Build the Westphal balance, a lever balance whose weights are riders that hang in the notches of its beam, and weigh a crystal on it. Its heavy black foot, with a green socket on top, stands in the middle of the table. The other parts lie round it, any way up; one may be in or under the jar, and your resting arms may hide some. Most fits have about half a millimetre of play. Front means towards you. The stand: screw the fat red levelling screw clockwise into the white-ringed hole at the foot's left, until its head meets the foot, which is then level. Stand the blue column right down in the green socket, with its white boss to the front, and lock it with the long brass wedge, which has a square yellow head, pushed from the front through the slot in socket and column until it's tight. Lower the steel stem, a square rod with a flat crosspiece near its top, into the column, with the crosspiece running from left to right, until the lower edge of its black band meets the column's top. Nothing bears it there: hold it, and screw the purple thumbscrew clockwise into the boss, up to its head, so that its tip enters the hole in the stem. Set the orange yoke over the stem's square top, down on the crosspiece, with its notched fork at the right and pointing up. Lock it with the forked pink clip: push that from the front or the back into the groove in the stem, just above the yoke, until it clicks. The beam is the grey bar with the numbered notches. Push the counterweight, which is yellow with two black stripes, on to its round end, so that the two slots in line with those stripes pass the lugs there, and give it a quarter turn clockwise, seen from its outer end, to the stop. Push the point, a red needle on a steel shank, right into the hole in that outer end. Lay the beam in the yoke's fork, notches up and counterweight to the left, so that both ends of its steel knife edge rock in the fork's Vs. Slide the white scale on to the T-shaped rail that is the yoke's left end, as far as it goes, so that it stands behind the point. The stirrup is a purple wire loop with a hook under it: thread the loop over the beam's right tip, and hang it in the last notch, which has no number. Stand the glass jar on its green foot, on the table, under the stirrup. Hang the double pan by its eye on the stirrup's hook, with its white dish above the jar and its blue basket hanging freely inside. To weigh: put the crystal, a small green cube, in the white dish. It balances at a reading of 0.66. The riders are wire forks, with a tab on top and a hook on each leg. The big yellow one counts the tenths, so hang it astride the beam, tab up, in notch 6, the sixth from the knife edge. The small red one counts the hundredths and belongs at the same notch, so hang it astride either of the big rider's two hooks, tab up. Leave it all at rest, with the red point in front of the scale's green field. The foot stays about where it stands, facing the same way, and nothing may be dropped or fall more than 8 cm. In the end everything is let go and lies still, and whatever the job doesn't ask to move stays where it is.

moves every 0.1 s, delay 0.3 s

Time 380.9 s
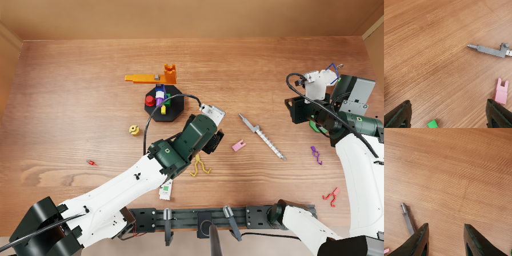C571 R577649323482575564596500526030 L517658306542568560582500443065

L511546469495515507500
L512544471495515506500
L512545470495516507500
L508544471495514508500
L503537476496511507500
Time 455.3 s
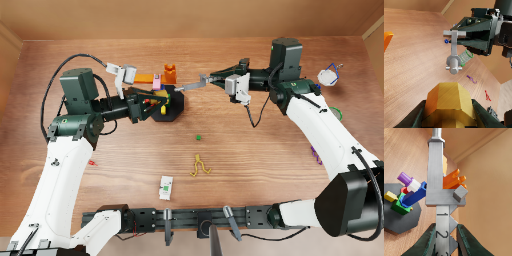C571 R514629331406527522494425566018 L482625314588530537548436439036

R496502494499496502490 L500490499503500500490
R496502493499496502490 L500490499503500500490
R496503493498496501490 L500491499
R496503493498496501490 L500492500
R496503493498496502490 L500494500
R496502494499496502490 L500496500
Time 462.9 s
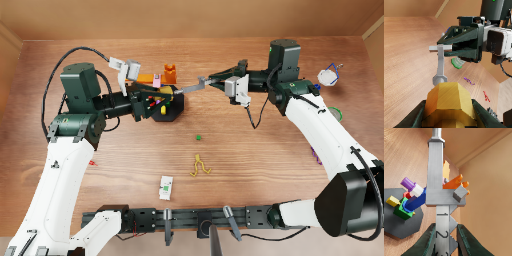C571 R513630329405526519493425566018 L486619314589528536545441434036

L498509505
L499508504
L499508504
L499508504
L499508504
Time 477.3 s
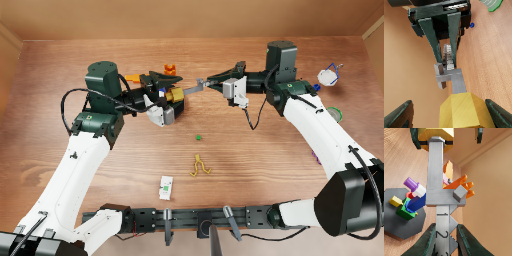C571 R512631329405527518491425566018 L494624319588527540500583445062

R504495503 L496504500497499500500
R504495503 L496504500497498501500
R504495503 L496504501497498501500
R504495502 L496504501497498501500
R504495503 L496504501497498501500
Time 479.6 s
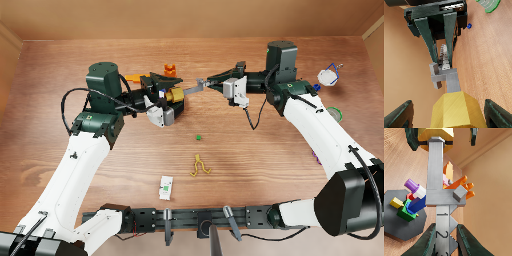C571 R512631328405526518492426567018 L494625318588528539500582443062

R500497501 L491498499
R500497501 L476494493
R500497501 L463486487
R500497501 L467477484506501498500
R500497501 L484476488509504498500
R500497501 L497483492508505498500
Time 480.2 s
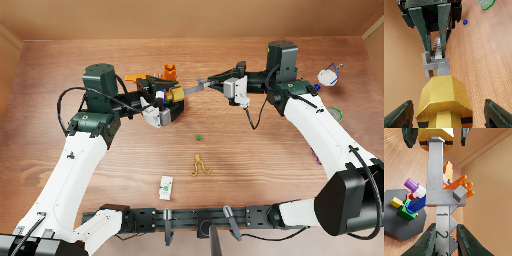C571 R512631329405526518492426567018 L489628317586532540500578437062

R500497501 L501490495505504498500
R500497501 L500493497503502498500
R500497501 L500493497502502499500
R500497501 L499494498
R500498501 L499493498503501499500
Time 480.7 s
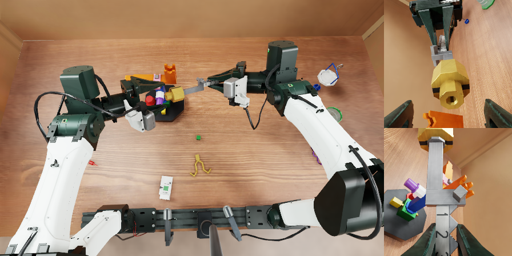C571 R512631329405526518492426567018 L483623314586530541500580440062

L499494499503501498500
L499494498
L499495498
L500496497
L500496497
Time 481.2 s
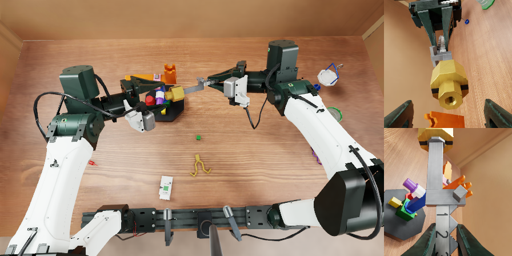C571 R512630329405526518492426567018 L483623314586530541500581441062

L500496497
L500496497
L500496497
L500496497
L500496497
L500496497
L499497497
L499499498
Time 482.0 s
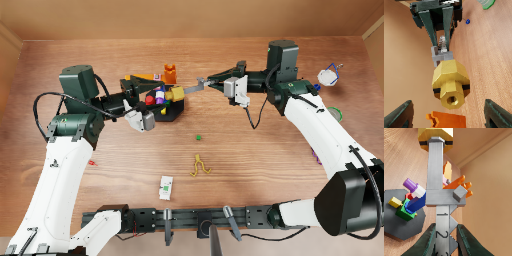C571 R512630329405526518492426567018 L483623314587529541500582442062

hold
hold
L500502499
L500502499
L500502500
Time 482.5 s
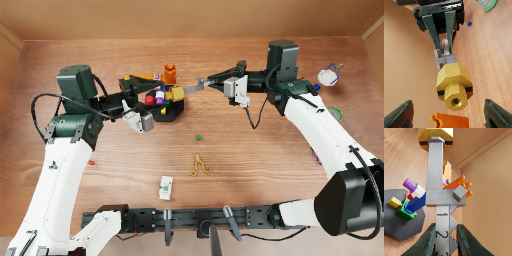C571 R512630329405526518492426567018 L483621313587527540500582443062

L500502500
L492509496496491496494
L485515492492482492494
L475526485484470486500
L468534485477462481500
L463540487472456477500
L459541491472453474500
L456540493474451474500
L452540494475449474500
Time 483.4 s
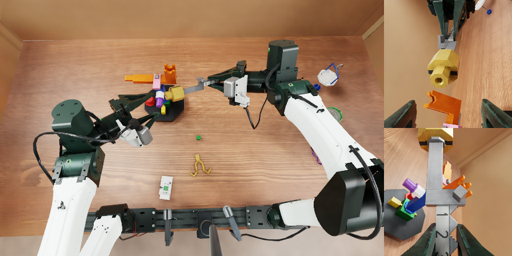C571 R512630329405526518492426567018 L476626307576518562525580445056

L450540494476448474500
L449540492478447475500
L447540491480446476500
L444538489481444477500
L441537487482443478500
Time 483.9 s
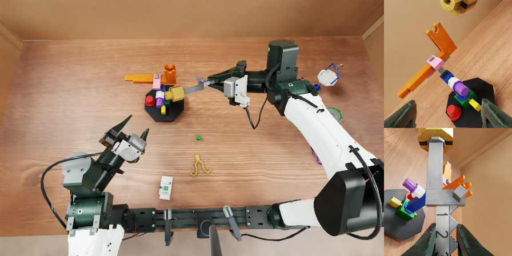C571 R512630329405526518492426567018 L463638299539521589575550456056

L439536485484442479500
L440532482486441480500
L442529480487442481500
L445524479488443481500
L449515480492444482500
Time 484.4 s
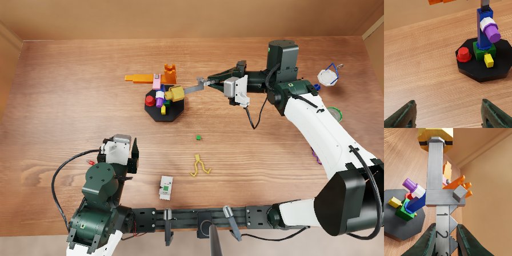C571 R512630329405526518492426567018 L449654293494544589599517498056

L453514480493445482500
L456517479492447483500
L459519479492449483500
L462521480491451483500
L468525489494465487500
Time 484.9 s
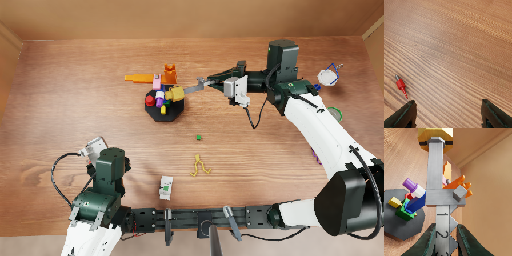C571 R512630329405526518492426567018 L430669283457571555580503559056

L474528498497479492500
L485519501499491497500
L494514494495497499500
L498510492494500501500
L498507493495500502500
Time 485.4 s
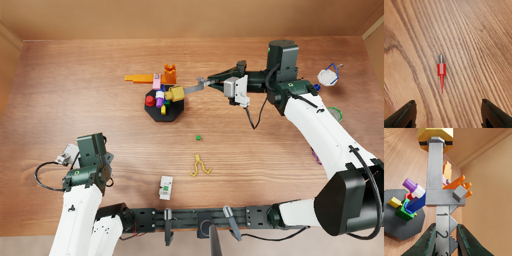C571 R512630329405526518492426567018 L416679280451584524540496592056

L497505493496500502500
L497505493496500502500
L497505493496500502500
L497505493496500503500
L497505493496500503500
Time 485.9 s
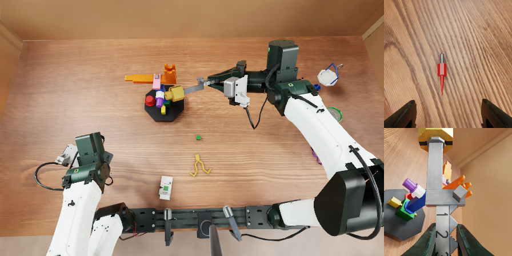C571 R512630329405526518492426567018 L416680279453585523538496592056

L497505493496500503500
L497504493496500503500
L497504493496500503500
L497504494496500503500
L497504494496500503500
L497504494496500503500
L497504494496500503500
L497504494496500503500
L496504494496500503500
L496503495497500503500
L497501497498501502500
L498501498
L498500498
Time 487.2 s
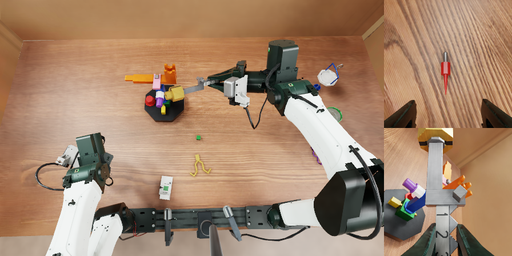C571 R512630329405526518492426567018 L415681278453586521538498593056

L498500498
L498500498
L498500498
L493508501
L488516503498499502500
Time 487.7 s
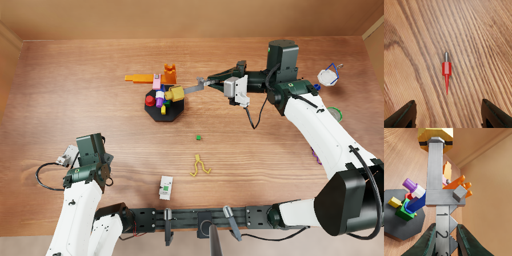C571 R512630329405526518492426567018 L415681278452585521539499592056

L491516500496500501500
L493517498495501500500
L492514501
L493513500
L495513498497502499500
L496512499
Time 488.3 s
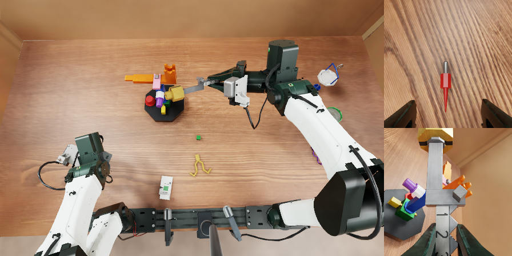C571 R512630329405526518492426567018 L412686280450584520537499593056

L497511500
L499509499498502499500
L498508499
L497508499
L497509499
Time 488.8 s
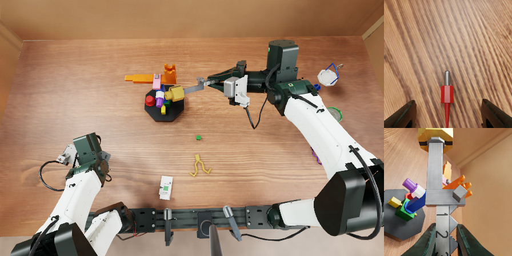C571 R512630329405526518492426567018 L409690281450584520537500593056

L498509499
L499507499
L501505498
L501503499
L501502499
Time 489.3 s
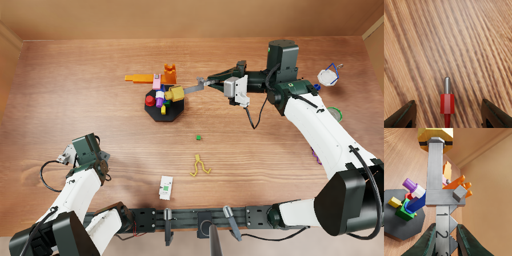C571 R512630329405526518492426567018 L407693282450584520537500593056

L501502499
L501502499
L501502499
L501502499
L501502499
L501502499
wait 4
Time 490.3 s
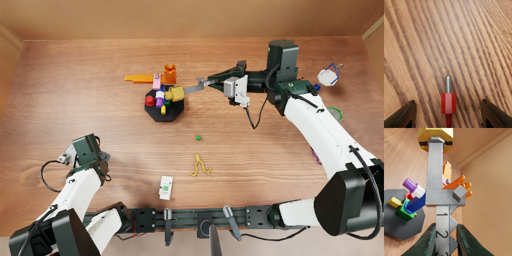C571 R512630329405526518492426567018 L408693281451585520538501592056

L500500500500500500460
L499500500500500500460
L499500500500500500465
L500500500500500500483
L500500500500500500490
L500500500500500500490
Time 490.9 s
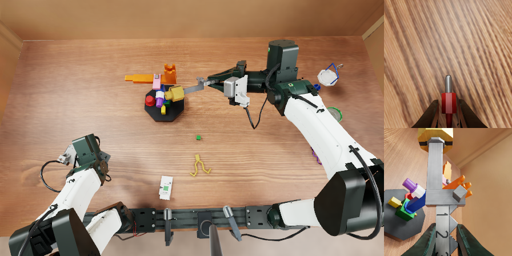C571 R512630329405526518492426567018 L408694281451585519538501592014

L500500500500500500490
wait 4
R491502492499501500490 L501486500
R481504484499502500490 L501473501500501501490
R469511470494505499490 L506456508502514507490
R458516456490506499490 L510443521506527514490
R461513458490507499490 L516440525505539520490
R470512467490509499490 L520443523502546523490
